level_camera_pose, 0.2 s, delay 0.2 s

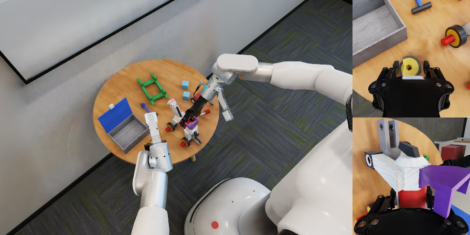R 45 851 471, -54 70 -47, -53 -71 -46, 40. L -85 901 396, -16 81 56, 96 1 27, 46. Camera 932, 0 86 50, 100 0 0
R511713368446570453447429454040 L479725349484581556596501527046

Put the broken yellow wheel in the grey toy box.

R511713368446570453447429454000 L479726349484582556596500527000
